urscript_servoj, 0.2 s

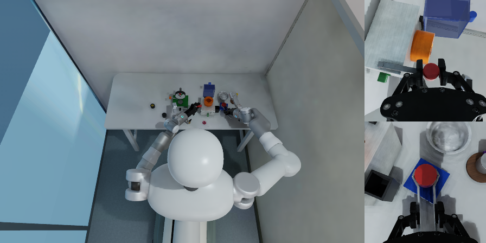R joints 68 50 -81 -78 81 39 -4, 603 -243 48, 58 27 -76, 42 -91 -1, 29. L joints -23 10 30 -86 -120 8 23, 587 -32 115, 75 -62 -21, 27 0 96, 20. Camera -165 26 1303, 46 3 -89, 7 -100 0
servoj([1.1868, 0.8801, -1.4141, -1.3685, 1.4095, 0.6777, -0.0624]) # right
rq_move(151) # right
servoj([-0.3941, 0.1803, 0.5284, -1.4958, -2.0972, 0.1333, 0.3938]) # left
rq_move(184) # left

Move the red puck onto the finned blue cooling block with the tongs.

servoj([1.1845, 0.8820, -1.4149, -1.3699, 1.4089, 0.6764, -0.0642]) # right
rq_move(164) # right
rq_move(224) # left
